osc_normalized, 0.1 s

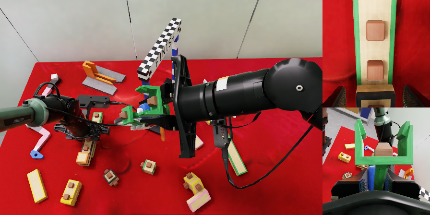R 219 30 346, 18 83 -52, 92 5 40, 24. L 312 249 28, 2 0 -100, -10 -99 0, 51. Camera 13 -3 693, 52 3 -85, -1 -100 -4

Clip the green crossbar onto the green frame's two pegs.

[0.000, 0.000, 0.000, 0.000, 0.000, 0.000, 1.00, -0.002, 0.002, -0.002, 0.000, 0.000, 0.000, -0.04]
